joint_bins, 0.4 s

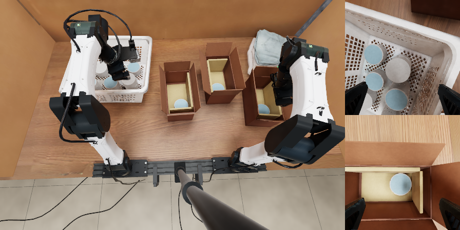R joints -19 92 86 -80 25 74, 255 -411 207, -7 -43 -90, -100 8 4, 90. L joints 3 110 109 -79 14 78, 401 225 204, 19 -24 -95, -96 -24 -14, 90. Camera -27 33 790, 34 -1 -94, -3 -100 0

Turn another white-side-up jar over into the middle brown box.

128 128 128 128 128 128 255 152 135 129 129 122 148 253
